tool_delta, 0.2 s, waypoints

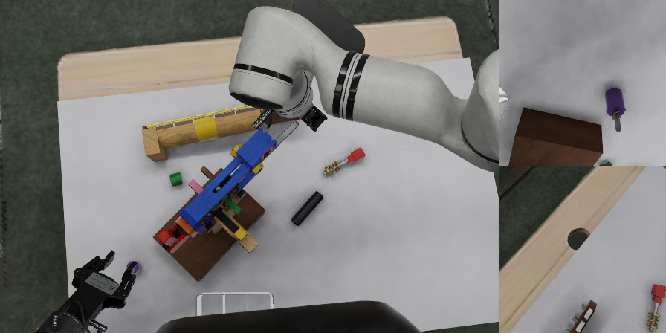R 78 800 245, 20 96 18, 72 -2 -69, 21. L -209 903 15, 32 73 61, -90 4 43, 32. Camera 1018, 0 98 19, 100 0 0

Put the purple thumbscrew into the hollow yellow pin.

R500500500500500500501 L506498500499498502501
